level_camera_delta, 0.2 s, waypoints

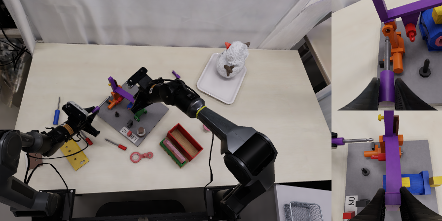R -29 677 360, -46 82 34, 60 1 80, 15. L -203 773 334, 44 49 75, 79 18 -58, 16. Camera 859, 10 91 41, 99 -11 0

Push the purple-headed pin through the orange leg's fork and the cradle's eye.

R495500502501499500485 L501500500500500500484
